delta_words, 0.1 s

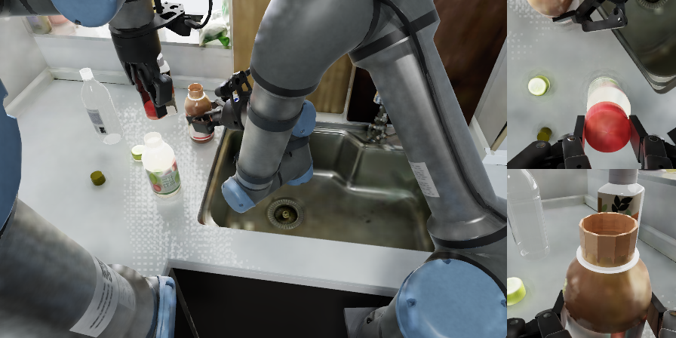R -145 557 711, -78 35 51, 55 0 84, 67. L -199 423 558, 0 100 0, 70 0 -71, 41. Camera 840, -1 74 68, 100 1 0

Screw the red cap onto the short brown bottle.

R close 39 L right 24 up 5 away 65 ccw 11 close 41
